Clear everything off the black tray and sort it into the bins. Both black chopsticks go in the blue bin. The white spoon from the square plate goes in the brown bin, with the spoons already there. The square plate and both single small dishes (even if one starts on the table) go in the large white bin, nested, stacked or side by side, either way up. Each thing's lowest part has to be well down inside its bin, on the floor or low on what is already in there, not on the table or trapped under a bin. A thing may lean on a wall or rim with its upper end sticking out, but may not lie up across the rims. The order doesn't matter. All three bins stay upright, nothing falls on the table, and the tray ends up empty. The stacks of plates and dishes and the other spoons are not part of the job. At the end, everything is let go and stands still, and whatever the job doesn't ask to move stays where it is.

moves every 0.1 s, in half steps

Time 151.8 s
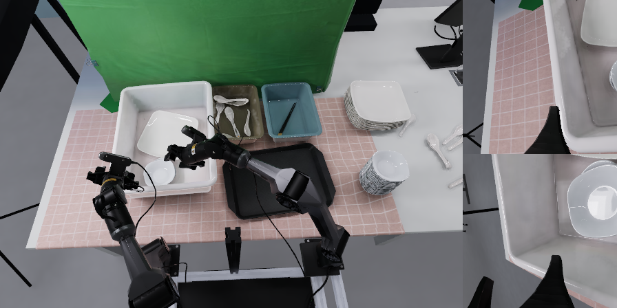C561 R445719357428568511568573496059 L402706341465566567588548498060

hold
hold
hold
hold
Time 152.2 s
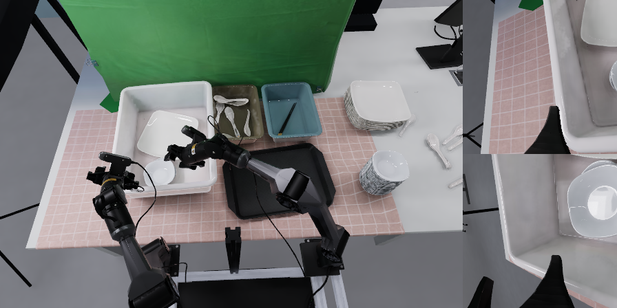C561 R445719357428568511568573496059 L402706341465566567588548498060

done
